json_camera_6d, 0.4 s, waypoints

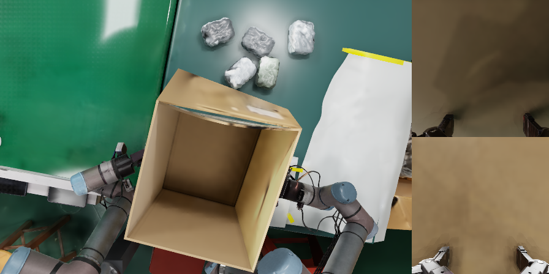R 181 152 1249, -91 -29 -30, 32 -95 -4, 88. L -157 46 1258, 91 -39 14, -6 21 98, 88. Camera 1508, -2 5 -100
{"right": {"position": [0.181, 0.152, 1.249], "rotation": [0.270, 0.129, -0.954, 0.315, -0.948, -0.039], "gripper": 0.088}, "left": {"position": [-0.157, 0.046, 1.258], "rotation": [0.410, 0.897, -0.167, -0.058, 0.209, 0.976], "gripper": 0.088}}

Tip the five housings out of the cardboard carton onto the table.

{"right": {"position": [0.180, 0.152, 1.256], "rotation": [0.270, 0.127, -0.955, 0.313, -0.949, -0.038], "gripper": 0.088}, "left": {"position": [-0.151, 0.049, 1.265], "rotation": [0.404, 0.899, -0.169, -0.061, 0.211, 0.976], "gripper": 0.087}}
